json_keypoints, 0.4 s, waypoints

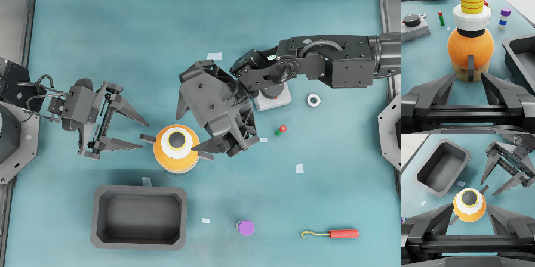R -25 42 204, -31 62 -72, 87 48 4, 54. L -7 149 80, -24 -89 -40, -96 27 -2, 41. Camera -151 35 781, 20 -2 -98, 0 -100 2
{"right": {"points": [12.8, -31.9, 290.4, -57.2, 24.4, 202.6, 7.6, 60.3, 205.3]}, "left": {"points": [22.0, 255.2, 127.5, -35.8, 156.9, 79.3, 22.7, 140.7, 80.4]}}

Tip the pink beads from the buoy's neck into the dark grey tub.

{"right": {"points": [11.8, -30.8, 294.4, -58.1, 27.2, 207.6, 6.9, 62.9, 210.9]}, "left": {"points": [14.0, 235.7, 119.7, -44.2, 137.8, 71.5, 13.3, 121.1, 73.1]}}
